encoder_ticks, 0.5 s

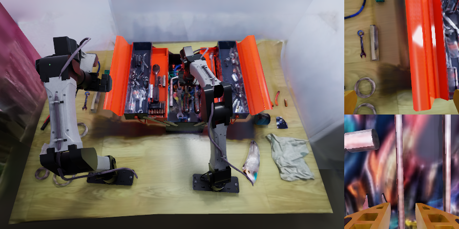R joints 17 128 111 -57 3 16, 481 -86 88, 28 4 -96, 2 -100 -4, 23. L joints 14 76 98 -84 6 13, 272 279 317, 48 1 -87, 0 -100 -1, 94. Camera -182 -37 913, 50 2 -87, 6 -100 2
2247,3506,3312,1404,2084,2235,23,2206,2917,3164,1096,2121,2191,94

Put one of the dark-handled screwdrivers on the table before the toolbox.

2247,3502,3302,1408,2076,2227,23,2206,2917,3164,1096,2121,2191,94
